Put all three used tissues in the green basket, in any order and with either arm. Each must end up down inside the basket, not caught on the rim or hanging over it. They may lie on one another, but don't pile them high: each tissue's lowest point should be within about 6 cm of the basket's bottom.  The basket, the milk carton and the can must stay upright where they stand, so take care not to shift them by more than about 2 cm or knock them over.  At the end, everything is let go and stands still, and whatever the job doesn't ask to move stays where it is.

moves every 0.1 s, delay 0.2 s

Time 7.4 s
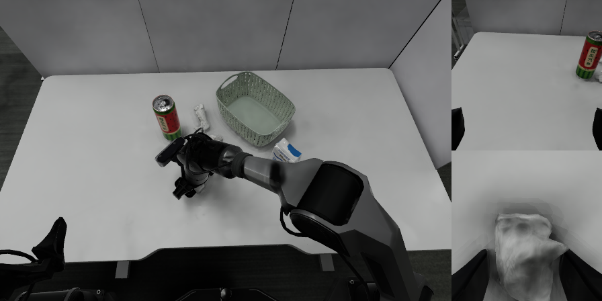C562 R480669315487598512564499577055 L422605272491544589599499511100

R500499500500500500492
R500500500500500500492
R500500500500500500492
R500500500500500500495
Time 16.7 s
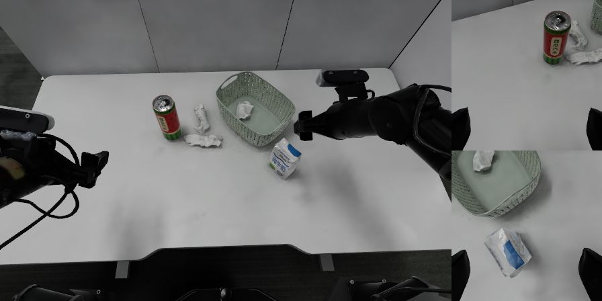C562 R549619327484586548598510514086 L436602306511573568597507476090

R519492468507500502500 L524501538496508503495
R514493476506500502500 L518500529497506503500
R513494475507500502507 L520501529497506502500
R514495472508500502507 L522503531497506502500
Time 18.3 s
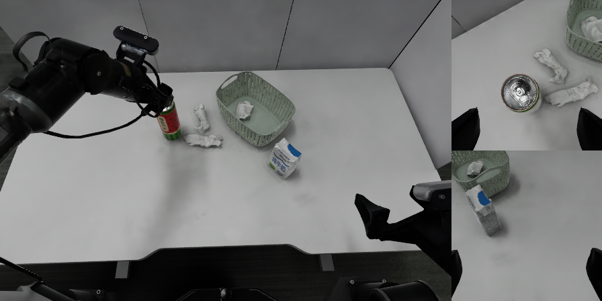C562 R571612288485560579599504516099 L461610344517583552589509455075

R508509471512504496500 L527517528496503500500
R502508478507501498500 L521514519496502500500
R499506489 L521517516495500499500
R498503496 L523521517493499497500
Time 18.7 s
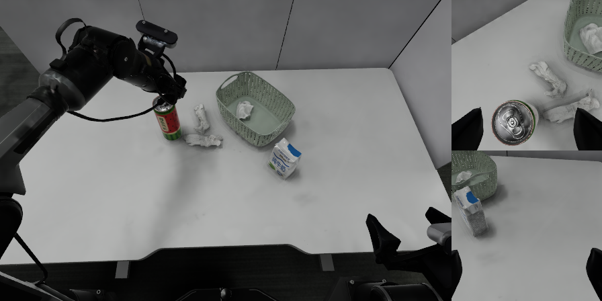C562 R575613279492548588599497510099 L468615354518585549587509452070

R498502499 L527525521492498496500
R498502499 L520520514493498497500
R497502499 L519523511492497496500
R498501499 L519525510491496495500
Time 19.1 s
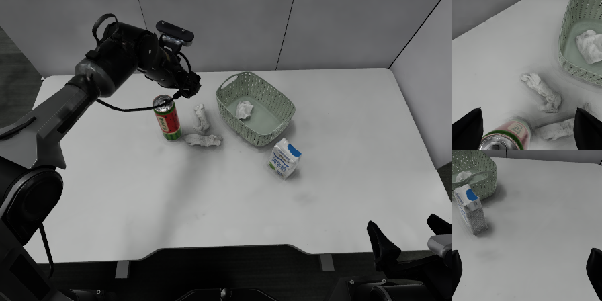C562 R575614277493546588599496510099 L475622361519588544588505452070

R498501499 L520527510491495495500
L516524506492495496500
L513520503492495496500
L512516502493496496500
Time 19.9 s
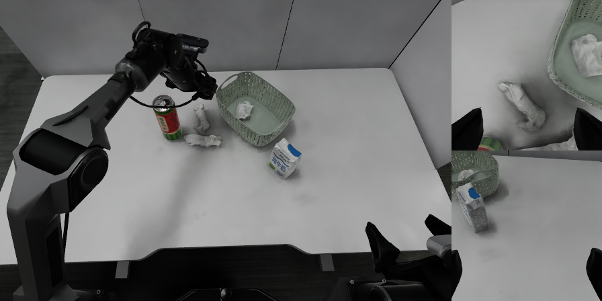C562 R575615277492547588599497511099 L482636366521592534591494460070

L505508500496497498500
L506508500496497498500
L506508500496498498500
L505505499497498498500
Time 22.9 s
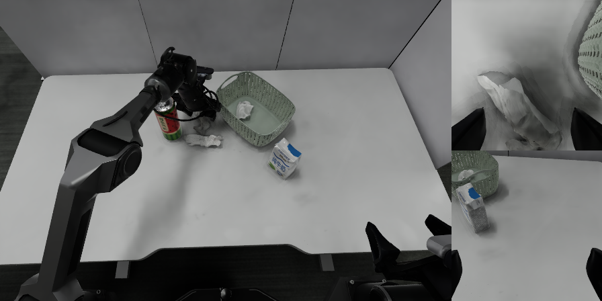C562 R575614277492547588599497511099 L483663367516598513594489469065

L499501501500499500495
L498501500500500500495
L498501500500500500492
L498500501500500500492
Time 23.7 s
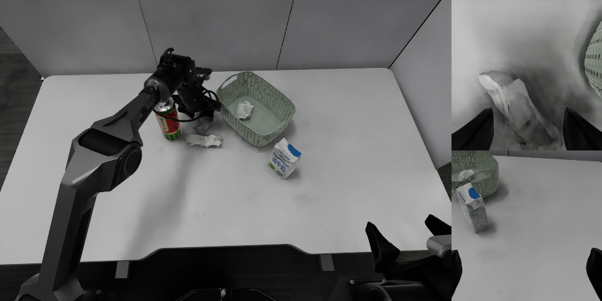C562 R575614277492547588599497511099 L482664367517598512595487473051

L500500500500500500492
L500500500500500500492
L500501500500500500492
L500500500500500500492
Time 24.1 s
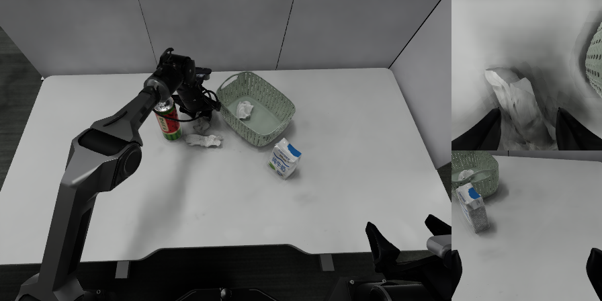C562 R575614277492547588599497511099 L482664367517598512595487473040

L500500500500500500492
L500500500500500500492
L500500500500500500492
L500500500500500500492
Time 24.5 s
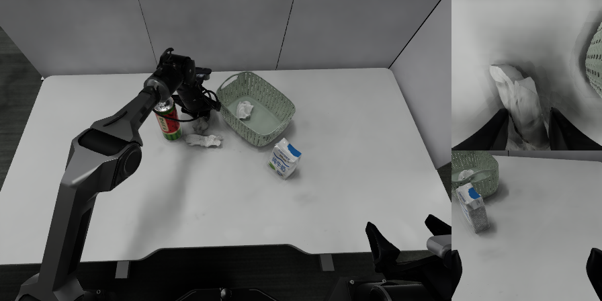C562 R575614277492547588599497511099 L482664367517598512595487473030

L500500500500500500492
L500500500500500500495
L500500500500500500495
L500490504503503500506
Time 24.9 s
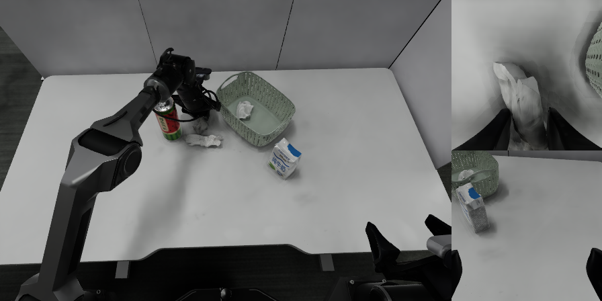C562 R575614277492547588599497511099 L482664367517598512595487473027

L500480508506505500500
L499464513511508500500
L497450519515510500500
L494437522518511500500
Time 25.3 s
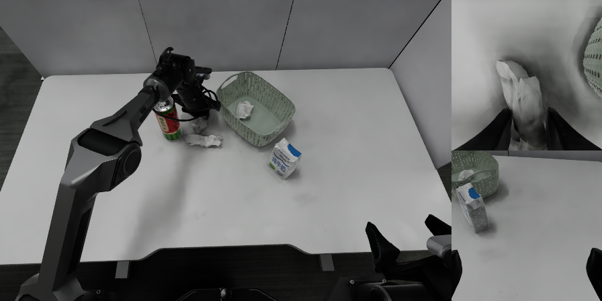C562 R575614277492547588599497511099 L482662367517598513595487470026

L492431522520512500500
L493449516515508501500
L495470511509505501500
L497487507505502501500
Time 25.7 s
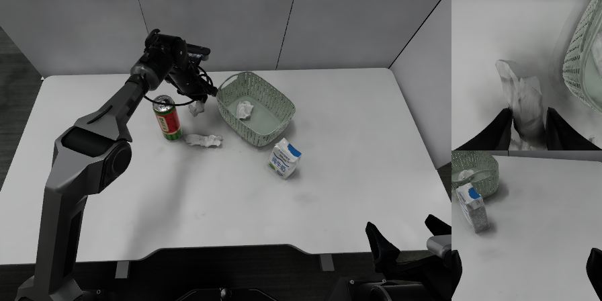C562 R575614277492547588599497511099 L481646372521594526590491458025

L498493504503501501500
L498495503
L498496503
L499496503
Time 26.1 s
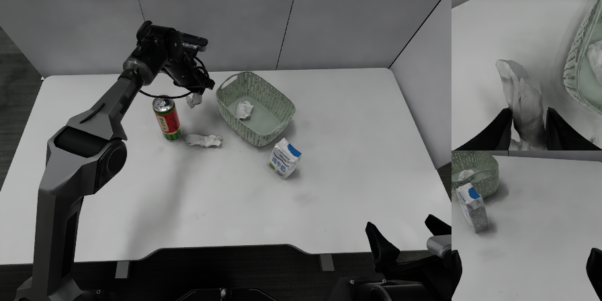C562 R575614277492547588599497511099 L480641374522593529589493456025

L499496502
L500496502
L501496502
L501497502
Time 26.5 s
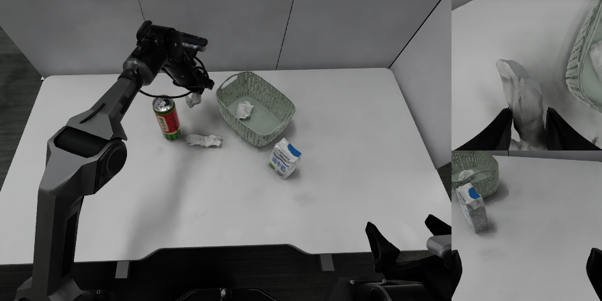C562 R575614277492547588599497511099 L480641374521593530589494455025

L501498501
hold
hold
hold
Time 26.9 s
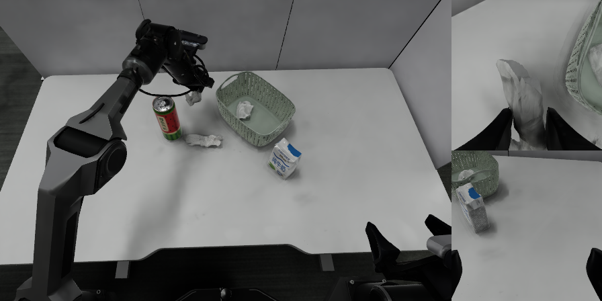C562 R575614277492547588599497511099 L480640375521593531589495455025

L507483498503502499500
L515465497507504498500
L527461493508506496500
L538466489507507496500
L541477486505507496500
L544488486504507496500
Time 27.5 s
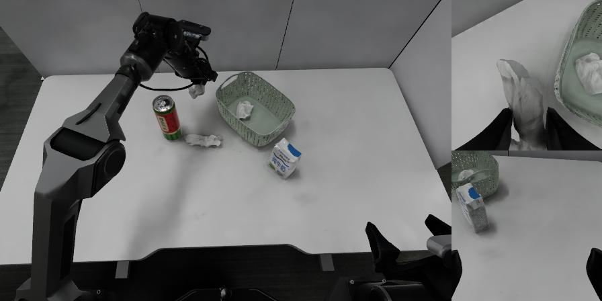C562 R575614277492547588599497511099 L484631375524590537588496452025

L545495486503507496500
L546497488503506495506
L546505488502505495500
L546515487500505496500
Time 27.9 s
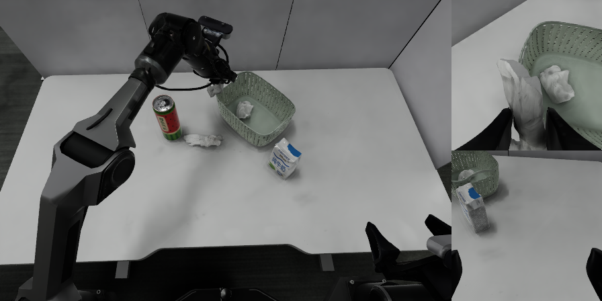C562 R575614277492547588599497511099 L498626371530587540583496444025

L544520488499505497500
L541526487498504497500
L538530486497504497500
L535533486496503498500
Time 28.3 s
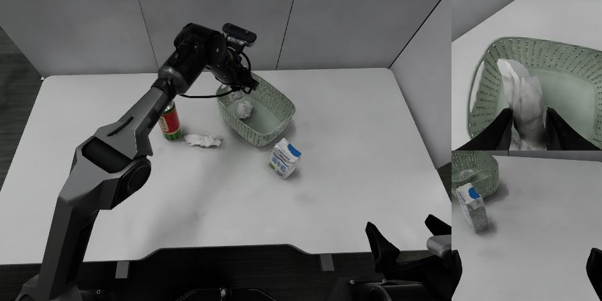C562 R575614277492547588599497511099 L511629368535585539579495439025

L531540485495502499500
L529544485494502499500
L523536488495501499500
L518535490494500499500
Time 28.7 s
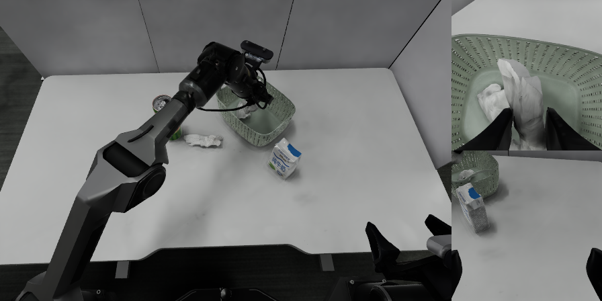C562 R575614277492547588599497511099 L520637365537585537577494436025

L515535490494500499500
L514531492495499498500
L513527493496499498500
L511523493496499499500
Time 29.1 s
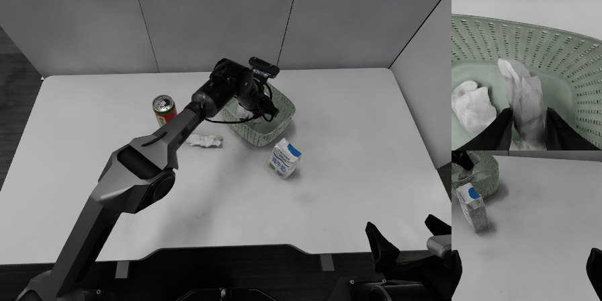C562 R575614277492547588599497511099 L525648362538587533576491436024

L508521493496500499500
L507516494496500499500
L506511495
L505508495498500499521
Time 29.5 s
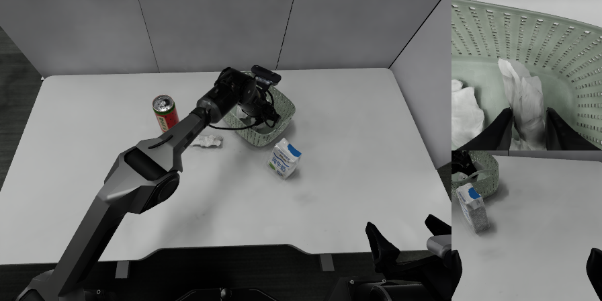C562 R575614277492547588599497511099 L527654362538587532576490436024

L504506495498500499521
L504506495498500499513
L504505495
L504505495
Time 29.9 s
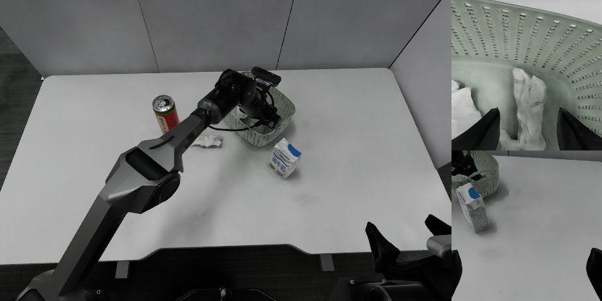C562 R575614277492547588599497511099 L527655362538587531576489436044

L503504497
L501504498
L498493498501502501500
L496483497502505502500
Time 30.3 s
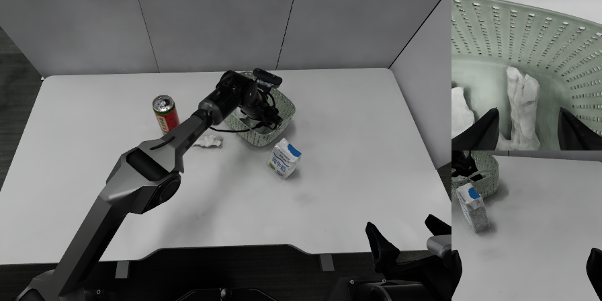C562 R575614277492547588599497511099 L529655361539587530576488436044

L493467495505510503500
L489454493507514504500
L483451491507516505500
L478454490506516507500
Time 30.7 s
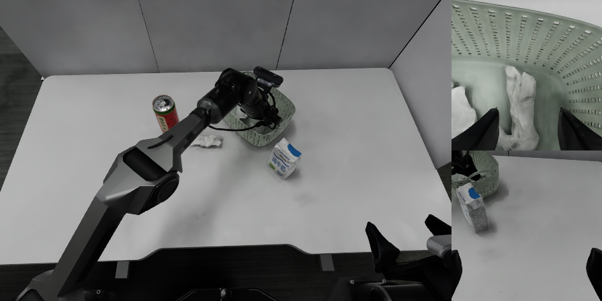C562 R575614277492547588599497511099 L528651360539587530572491432044

L481470493503511506500
L486485496501506504500
L490495500
L492498501
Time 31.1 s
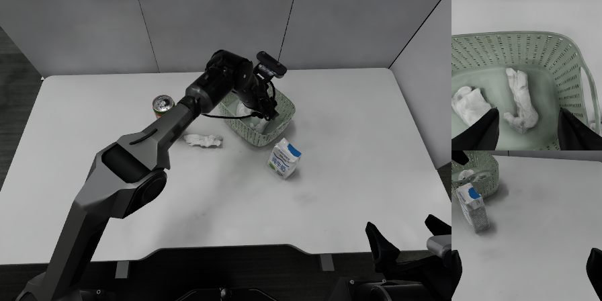C562 R575614277492547588599497511099 L525638356540587529561499421044

L493497501
L494497501
L495497501
L497497501
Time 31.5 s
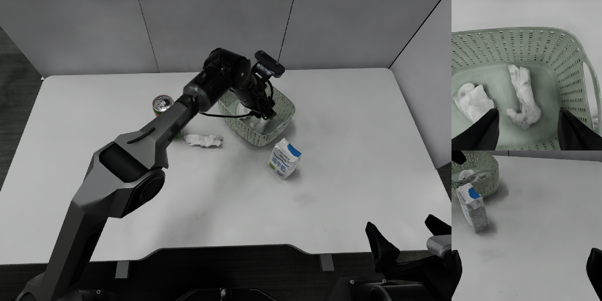C562 R575614277492547588599497511099 L524638356540587529560499420044

L499497501
L500496501
L500497501
L501498500
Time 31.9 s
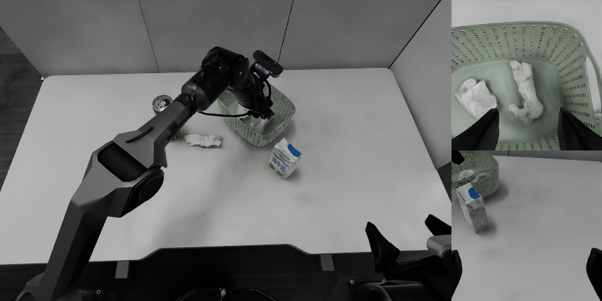C562 R575614277492547588599497511099 L522638356539588528560499420044

hold
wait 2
L486497496501505504505
L472495492501511508505
L472496492501511508500
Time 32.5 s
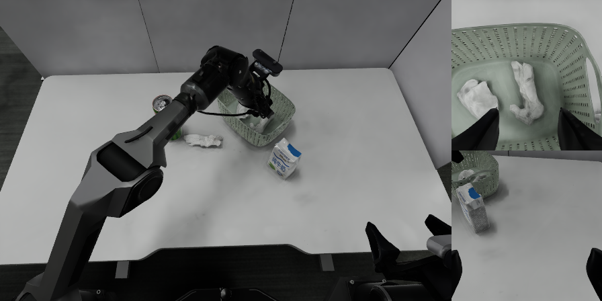C562 R575614277492547588599497511099 L522637356539588528560499420045

L466500491500513510505
L461505488499514511505
L468507488499513510500
L467510488499514510506
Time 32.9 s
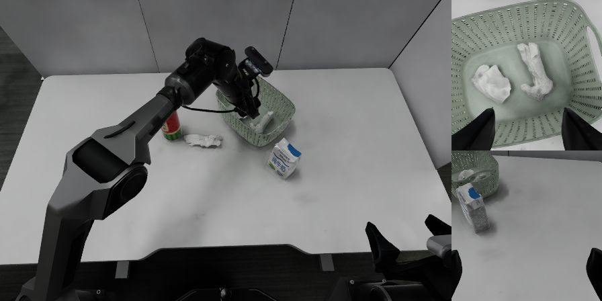C562 R575614277492547588599497511099 L513634354535590525549505413052

L464513487498515511505
L469514488498513509500
L467517488498513509500
L467518488498513509500
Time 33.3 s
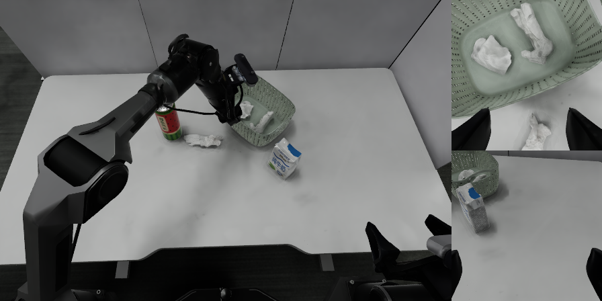C562 R575614277492547588599497511099 L504635351530593520536509407058

L469519488498513509500
L480513493499509506500
L483513495499507505500
L484512496499506504500
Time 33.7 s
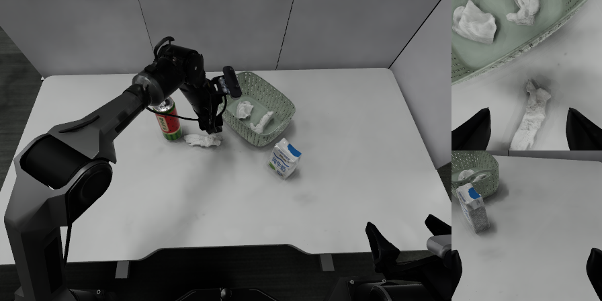C562 R575614277492547588599497511099 L493640346524596513520509402058

L484513495499507504500
L485512496500506504500
L487511498500505503500
L489510498500504503500
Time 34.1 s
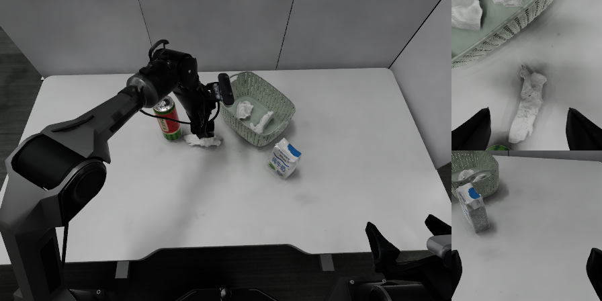C562 R575614277492547588599497511099 L489642344521597510512508401058

L490509498500504503500
L490509498500503503500
L490509498500503503500
L491508499500502503500
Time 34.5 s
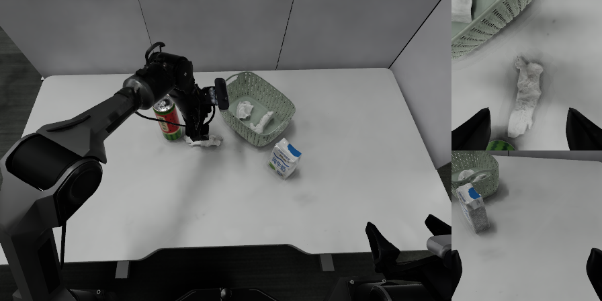C562 R575614277492547588599497511099 L486644343520598509507507401058

L493507500
L495506500
L496505500
L496505500
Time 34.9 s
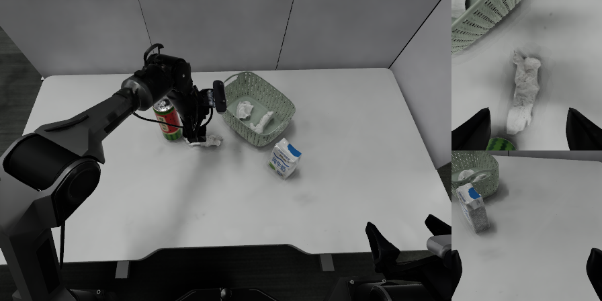C562 R575614277492547588599497511099 L485645343519598508505507400058

L496504500
L498503500
L499502500
hold
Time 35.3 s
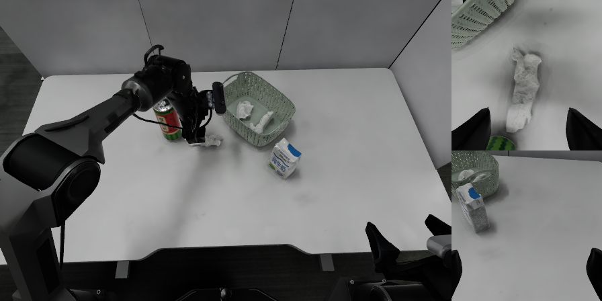C562 R575614277492547588599497511099 L484646343518598508505507400058

hold
L503514503
L506528506500501500500
L508538506
L508544504
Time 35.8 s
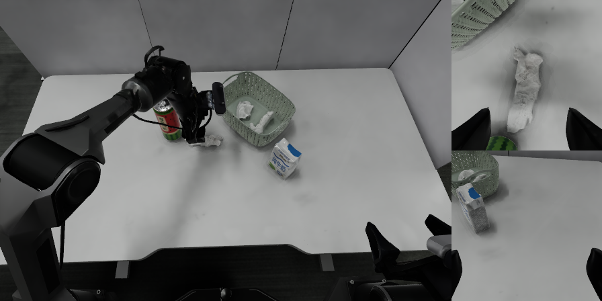C562 R575614277492547588599497511099 L484647343518598509505508400058

L507538502
L508531501
L508523500
L508519499
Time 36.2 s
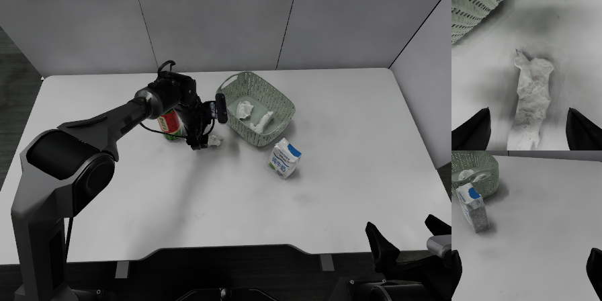C562 R575614277492547588599497511099 L485659346517598509505509400058

L508515497
L508513496
L507510496
L506508496
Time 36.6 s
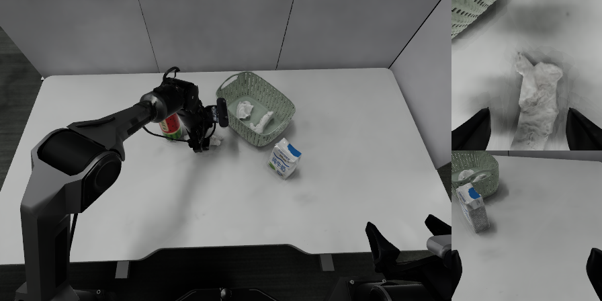C562 R575614277492547588599497511099 L486664347517598510505509401058

L506506495498501499495
L506505495498501499495
L506505496498501499492
L506505496498500499492
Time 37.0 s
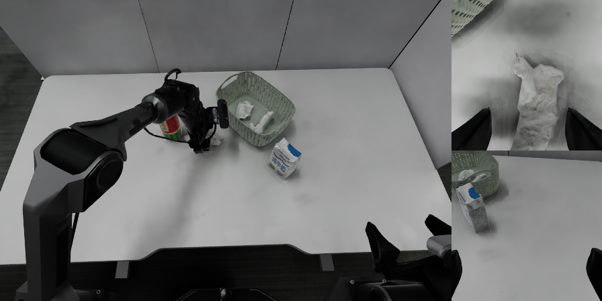C562 R575614277492547588599497511099 L486665347517598510504509401055

L505504496498500499492
L504501498499500499492
L502500499500500500492
L501499500500500500492
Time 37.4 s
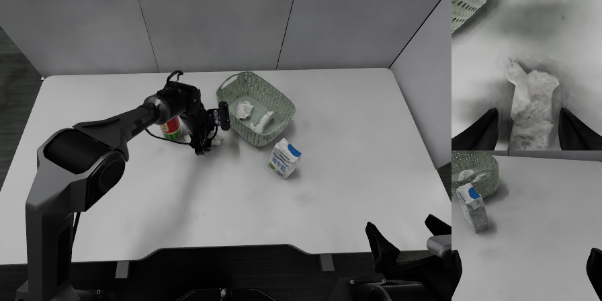C562 R575614277492547588599497511099 L487666346518598508504507400045

L500499500500500500492
L500499501500500500492
L499500501500500500492
L499499501500500500492
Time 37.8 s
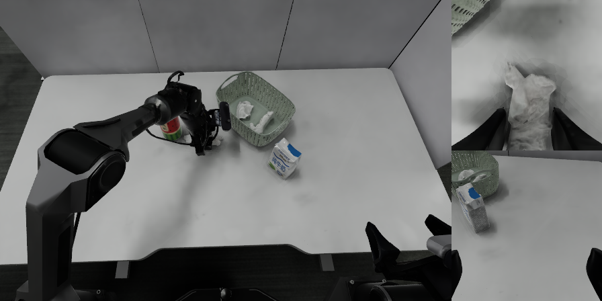C562 R575614277492547588599497511099 L488666345518598508504507400033

L499499501500500500492
L500500501500500500492
L499500500500500500495
L499500500500500500506
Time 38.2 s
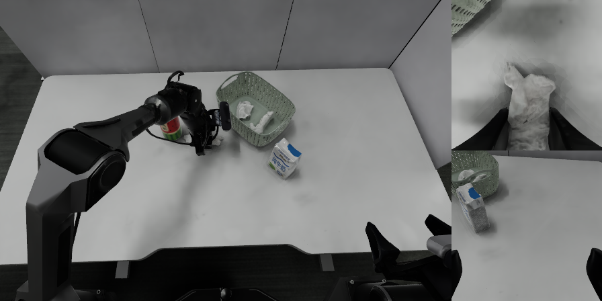C562 R575614277492547588599497511099 L488666345518598508504507400028

L500492499
L502484498501501500500
L504476498
L505468498503501499500
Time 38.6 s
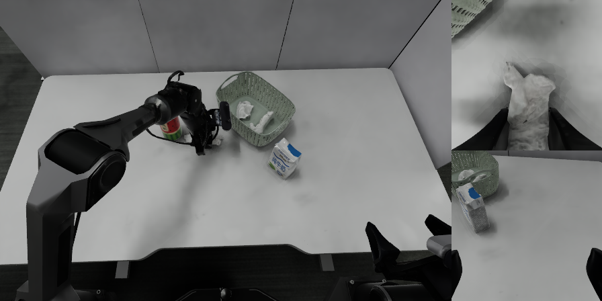C562 R575614277492547588599497511099 L488666346518598508504507400028

L507463497504501499500
L507460497505501499500
L507457497505501499500
L508454497506501499500
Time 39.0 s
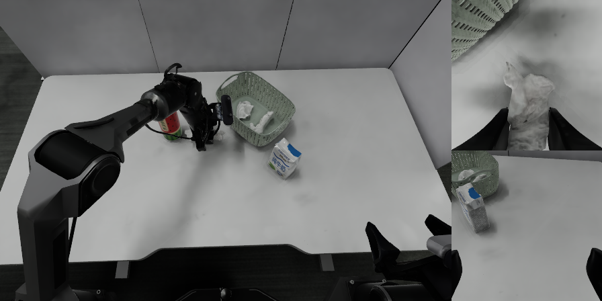C562 R575614277492547588599497511099 L490658345520598510503510400028

L505466498504500499500
L502480499
L500491499
L499495499
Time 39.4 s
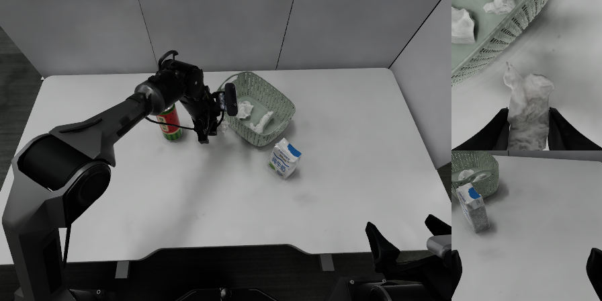C562 R575614277492547588599497511099 L492646345522597514502514401028

L499495499
L500496500
L500497500
hold
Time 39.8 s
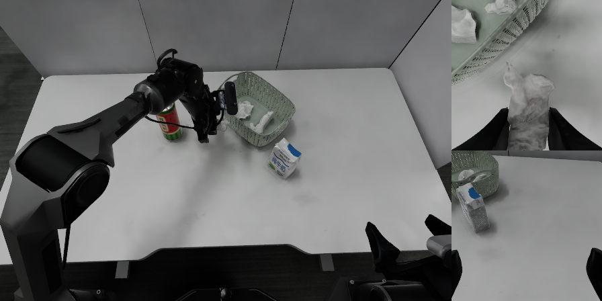C562 R575614277492547588599497511099 L492645345521597514502514401028

hold
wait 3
L507480504505498500500
L514461508509497499500
L525459515511495497500
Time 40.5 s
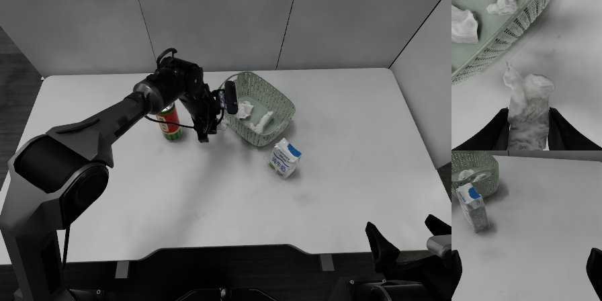C562 R575614277492547588599497511099 L492644345521597515502515401028

L530468521512494495500
L532481524511494494500
L524495519507495496500
L526502523507494495500
